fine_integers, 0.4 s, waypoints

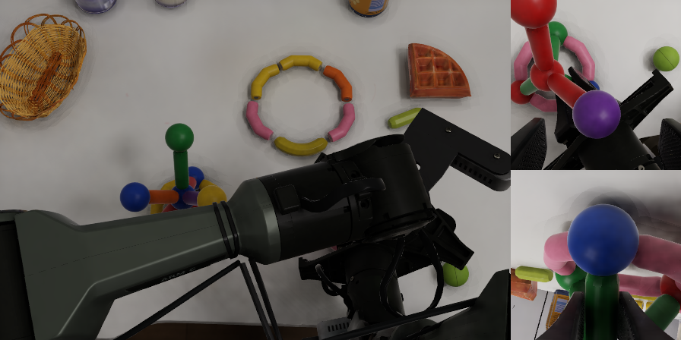R 208 -125 52, 77 -5 -64, -11 97 -20, 17. L 181 -131 198, 20 -24 -95, -60 -79 7, 64. Camera -2 4 805, 36 1 -93, 2 -100 -1
20837,-12509,5161,-2341,22536,-1734,1728,18087,-13061,19835,28032,-9282,4062,6363

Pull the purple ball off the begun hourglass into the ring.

20851,-12503,5161,-2332,22527,-1728,520,18441,-13541,16284,28095,-9381,4199,6442
